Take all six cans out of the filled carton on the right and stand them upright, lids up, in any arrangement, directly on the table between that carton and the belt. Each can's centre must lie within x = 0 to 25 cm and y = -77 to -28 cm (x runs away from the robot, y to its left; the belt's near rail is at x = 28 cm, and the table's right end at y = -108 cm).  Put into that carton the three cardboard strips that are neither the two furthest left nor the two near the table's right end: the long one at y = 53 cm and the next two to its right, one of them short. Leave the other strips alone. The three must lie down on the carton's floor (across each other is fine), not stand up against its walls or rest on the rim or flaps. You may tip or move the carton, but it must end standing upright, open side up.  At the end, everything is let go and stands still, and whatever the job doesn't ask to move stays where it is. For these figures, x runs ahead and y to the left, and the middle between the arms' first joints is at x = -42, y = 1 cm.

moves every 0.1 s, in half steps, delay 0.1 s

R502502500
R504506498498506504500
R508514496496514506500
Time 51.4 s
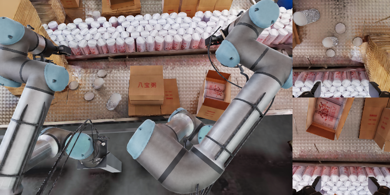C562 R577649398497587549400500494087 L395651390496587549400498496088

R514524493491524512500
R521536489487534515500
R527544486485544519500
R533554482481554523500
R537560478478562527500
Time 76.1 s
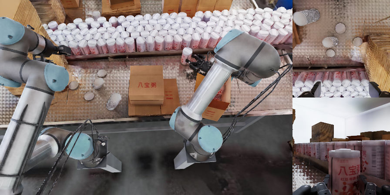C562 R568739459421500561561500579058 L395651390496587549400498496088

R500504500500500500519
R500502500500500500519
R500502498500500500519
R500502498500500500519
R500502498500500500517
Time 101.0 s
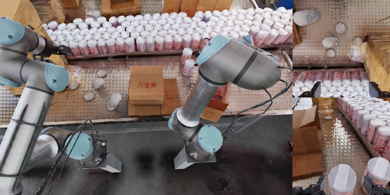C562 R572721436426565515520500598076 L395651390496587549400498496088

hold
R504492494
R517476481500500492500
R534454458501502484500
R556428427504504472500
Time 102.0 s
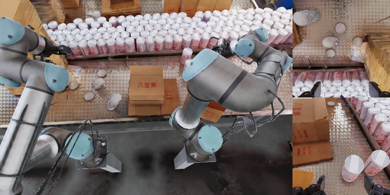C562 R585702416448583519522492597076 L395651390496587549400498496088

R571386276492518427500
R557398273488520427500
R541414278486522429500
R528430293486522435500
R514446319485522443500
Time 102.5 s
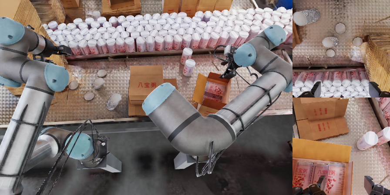C562 R595686383485597518528487595076 L395651390496587549400498496088

R507460350487518453500
R502474390490514467500
R500486428493510480500
R498492460495506490500
R499498480
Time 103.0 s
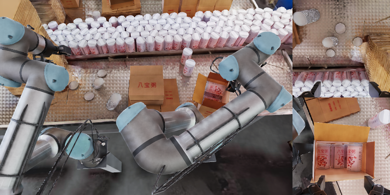C562 R596681364506599513533486593076 L395651390496587549400498496088

R499500490
R498502496
hold
hold
hold
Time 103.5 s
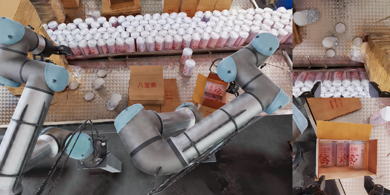C562 R595681363507599512534487593076 L395651390496587549400498496088

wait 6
R502504504502500498500
R507520512506500496500
R512544527512500495500
R518572541520502493500
R519598555527502490500
R518620565533502488500
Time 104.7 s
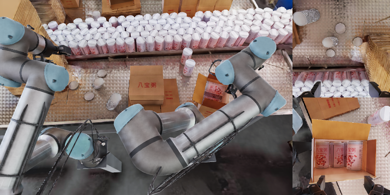C562 R597687367508598518533481592076 L395651390496587549400498496088

R514634569537502486500
R508640569539500484500
R498640564541500484500
R491632558539498484500
R483616547535498486500
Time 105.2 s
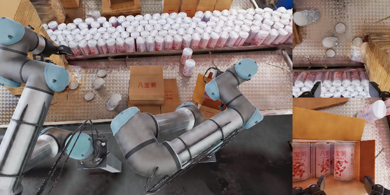C562 R598707377516592536531460586076 L395651390496587549400498496088

R482596537529498488500
R483570525523500491500
R487546515514500495500
R493526510508500496500
R498512504
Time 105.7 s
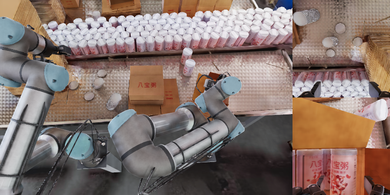C562 R596719382520586548528449581076 L395651390496587549400498496088

R500506502
hold
hold
hold
hold
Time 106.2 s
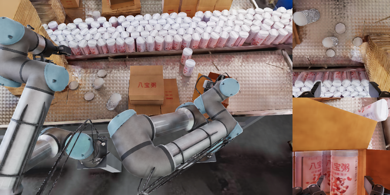C562 R596720382520585548527448581076 L395651390496587549400498496088

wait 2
R502506504500500500495
R502512506500500502495
R503516510500500502495
R503518510
R505518510
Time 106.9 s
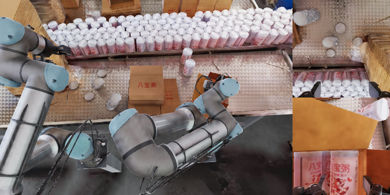C562 R596721383520585549528448581070 L395651390496587549400498496088

R505518510
R503518510
R504514508
R502512506
R502512506
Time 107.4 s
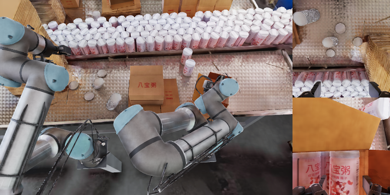C562 R597724385519585549528448581070 L395651390496587549400498496088

R502510506
R504510506
R504510506
R504510504
R502508504
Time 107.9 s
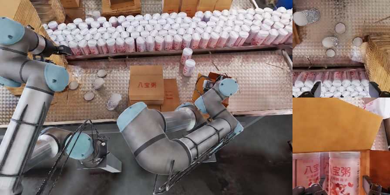C562 R597725385519585549528448581070 L395651390496587549400498496088

R502508504
R502506504
R502506504
R502506504
R502506502
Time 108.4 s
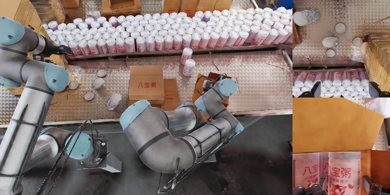C562 R598726386519585549528448581070 L395651390496587549400498496088

R502508502
R502506502
R502506502
R502506504
R502506504
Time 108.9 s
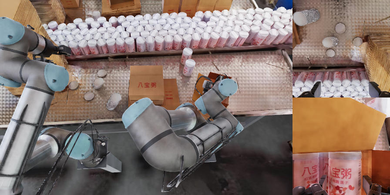C562 R598727386519585549528448581070 L395651390496587549400498496088

R500504502500500500460
R500504502500500500460
R500502500500500500460
hold
R500500500500500500460
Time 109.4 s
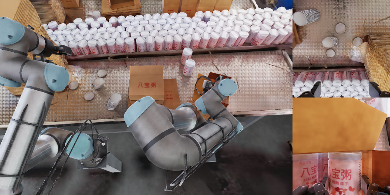C562 R598728387519585549528448580064 L395651390496587549400498496088

R500500500500500500460
R500500500500500500460
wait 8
R500498498
R498496496
R498492496
R498490494
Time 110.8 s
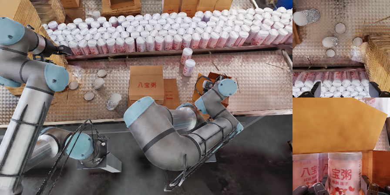C562 R598728386519585548528448581064 L395651390496587549400498496088

R500490498
R502490500
R502492500
R502494502
R502496502
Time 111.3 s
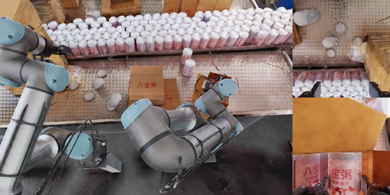C562 R597727386519586548528448581064 L395651390496587549400498496088

R502496502
hold
R498488496
R497478490
R495470488
R495464488
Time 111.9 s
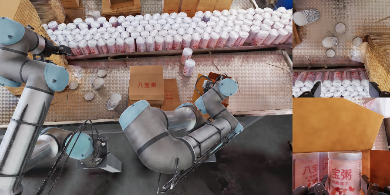C562 R597725385519585549528448580064 L395651390496587549400498496088

R496460492
R496456494
R496456496
R498454498
R498454498
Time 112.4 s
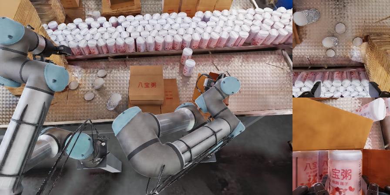C562 R597719385519585549528448580064 L395651390496587549400498496088

R498454498
R498454498
R496454500500500502490
R496454500500498508490
R494454500501496514490
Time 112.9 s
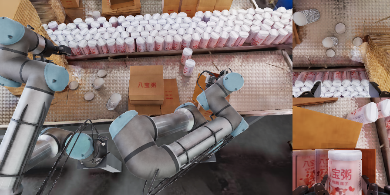C562 R597711384519585549528448580064 L395651390496587549400498496088

R494454498503494522490
R492454498502492530490
R490454495504490538490
R488454495503490544490
R486454495505488550490
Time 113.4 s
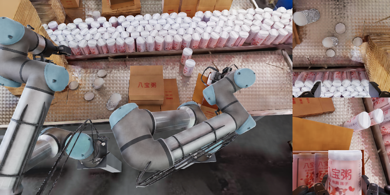C562 R596704384505586550532451581064 L395651390496587549400498496088

R486452495505488554490
R484452495505488554490
R484452495507488556490
R484452495507488556490
R486450495507488556490
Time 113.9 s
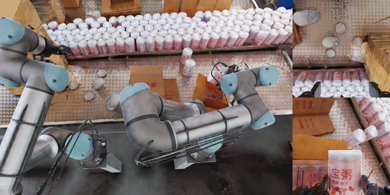C562 R594697383478583552539459582064 L395651390496587549400498496088

R486450495507486556490
R486450495505486556490
R486450495505486556490
R486450495505486556490
R486450495505486556490
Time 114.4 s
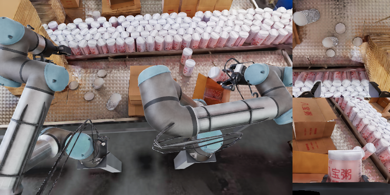C562 R591690383452571551544469584064 L395651390496587549400498496088

R488450495505488556490
R490462495504490542490
R494474498502494530490
R496484498503496518490
R498492498501498510490
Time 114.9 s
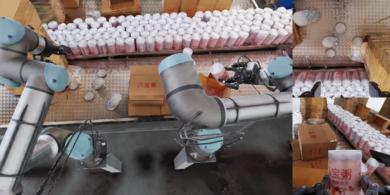C562 R590684382435558550545477586064 L395651390496587549400498496088

hold
hold
hold
R500500504
R507498514502498504490
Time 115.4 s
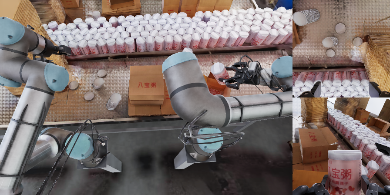C562 R590683382433555550546478586064 L395651390496587549400498496088

R514494533505494510490
R525490556509492517490
R535490580513488525490
R544496607514486531490
R548510633516484537490
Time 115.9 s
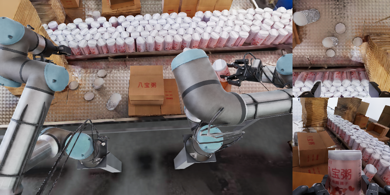C562 R593682388428549549544478587064 L395651390496587549400498496088

R549530657516484541490
R544554681513484545490
R531584698509486547490
R514614711505486546490
R494642718501488546490
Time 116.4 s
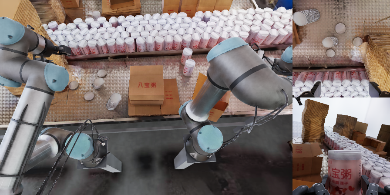C562 R601688414414525545542481589064 L395651390496587549400498496088

R486620667500490534490
R471638663496492532490
R453652656494492530490
R437670655492494530490
R426680646490494527490
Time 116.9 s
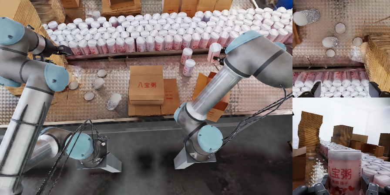C562 R598709441409509541540490591064 L395651390496587549400498496088

R421674628489496523490
R424652602491496520490
R438616573491496514490
R457576546495498510490
R472544526
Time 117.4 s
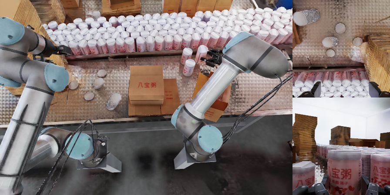C562 R588730457408501539539499592064 L395651390496587549400498496088

R485522513
R492510508
R496504504
hold
hold
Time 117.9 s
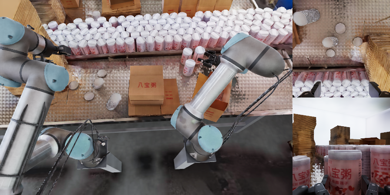C562 R586735459408500539539500592064 L395651390496587549400498496088

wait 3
R500510498
R500520498
R500526498
R500530498
R500526498
R500522498
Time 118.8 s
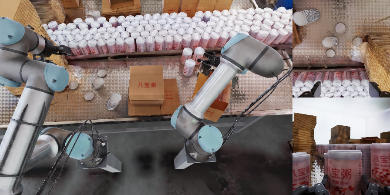C562 R586737459408500538538500592064 L395651390496587549400498496088

R500516498
R500512498
R500508498498500500514
R500506498498500500512
R500504498498500500512
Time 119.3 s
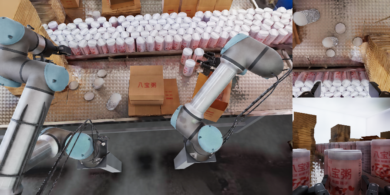C562 R585739459408500538538500592064 L395651390496587549400498496088

R500502500500500500512
R500500500500500500512
hold
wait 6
R504490498
R508480496
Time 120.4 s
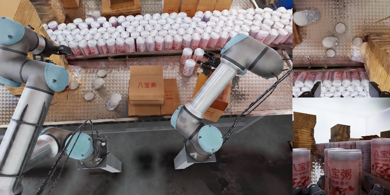C562 R586739459408500539539500592076 L395651390496587549400498496088

R512470495
R514462495
R514458495497498490500
R512458495493498482500
R512458495488498469500
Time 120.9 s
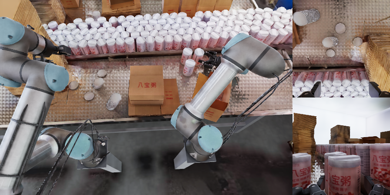C562 R587735458408502538538500592076 L395651390496587549400498496088

R510458495482498461500
R510458495481498453500
R510458495479498449500
R508458496477498447500
R508458496477498445500
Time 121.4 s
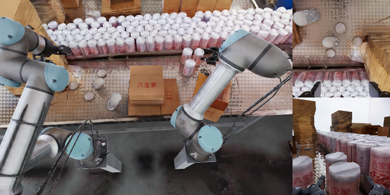C562 R589729457410526535537501593076 L395651390496587549400498496088

R508458496475498444500
R510458497475498444500
R510458497475498444492
R510458497475498442492
R508468496482498457492
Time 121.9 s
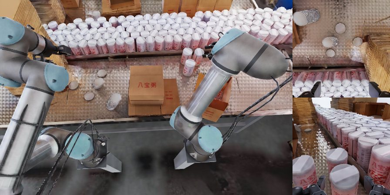C562 R590723457421554528535502594076 L395651390496587549400498496088

R506478498488498469490
R504486500495500482500
R502492500498500492500
R502494500
hold
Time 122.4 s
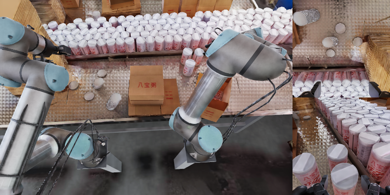C562 R591720457428565525535502594066 L395651390496587549400498496088

hold
R500494492498500498500
R502482470497498490500
R508464436493496482500
R512444395490494469500
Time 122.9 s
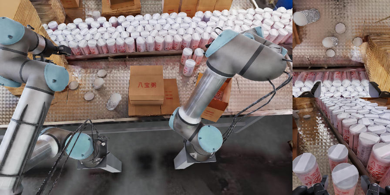C562 R591719455430567524535502594066 L395651390496587549400498496088

R519426351484492457500
R523412309479492447500
R525406275475492438500
R524404247472494432500
R520428299479496447500
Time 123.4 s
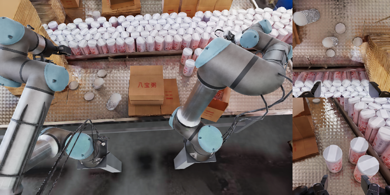C562 R594706429449585514531503595066 L395651390496587549400498496088

R518434289477496445500
R516440285475498444500
R517442271473500440500
R515448268471502440500
R512456284473504444500
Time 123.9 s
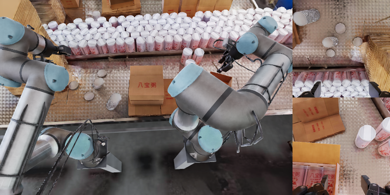C562 R597696396478597502531505595066 L395651390496587549400498496088

R509466316477504453500
R506476362484504465500
R503486410489502477500
R501494448493502488500
R499498474496500494500
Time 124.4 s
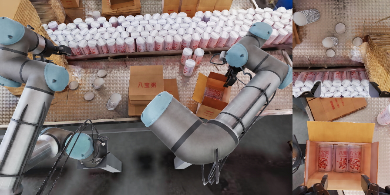C562 R599691373498600493534507594066 L395651390496587549400498496088

R499500488
R500502494
hold
hold
hold
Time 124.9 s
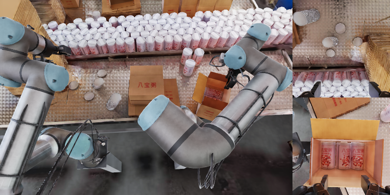C562 R599691371500600492534507594066 L395651390496587549400498496088

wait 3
R500518504
R499566510
R497630514500502500500
R485690511
R472728502
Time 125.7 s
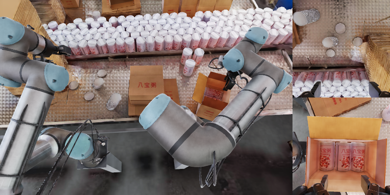C562 R599701372499600492534508594066 L395651390496587549400498496088

R460728492502504500500
R459690486
R467630486
R477576489
R486540493
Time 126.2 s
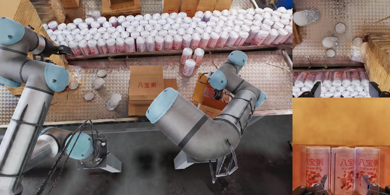C562 R594730371499600492536507593066 L395651390496587549400498496088

R492518498
R496508500
hold
hold
hold
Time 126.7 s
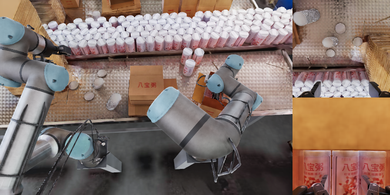C562 R593732371499600493536507593066 L395651390496587549400498496088

hold
hold
R502506500500500500494
R502512500500500500494
R502518498500500500494
R502520498
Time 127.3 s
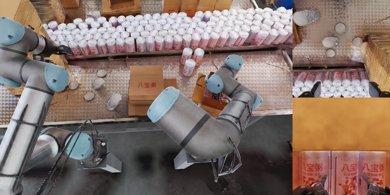C562 R593733371499600493536507593063 L395651390496587549400498496088

R500520498
R500520498
R500518498
R500518498
R502516498
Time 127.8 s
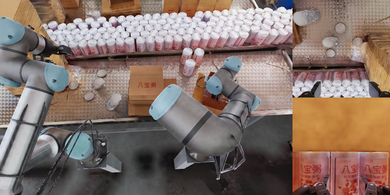C562 R593736371499600493536507593059 L395651390496587549400498496088

R502514498
R502512498
R500510498
R500510498
R500510498
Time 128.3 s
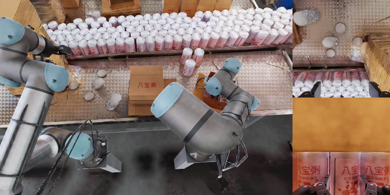C562 R593738371499600493536507593059 L395651390496587549400498496088

R500510498
R500508498
R500508498
R502508498
R502508498
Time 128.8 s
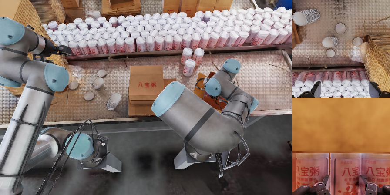C562 R593739371499600493536507593059 L395651390496587549400498496088

R502506498
R500506498
R500508498
R500506498
R500506498
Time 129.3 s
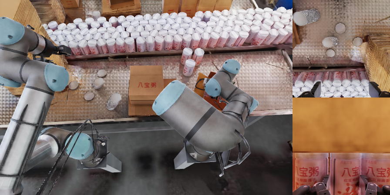C562 R593740371499600493536507593060 L395651390496587549400498496088

R500506498
R500506498
R500506498
R500504498
R500504498
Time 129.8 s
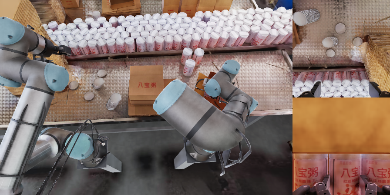C562 R593740371499600493536507593059 L395651390496587549400498496088

R500502498498500500460
R500502498498500500460
R500502498498500500460
hold
R498500498
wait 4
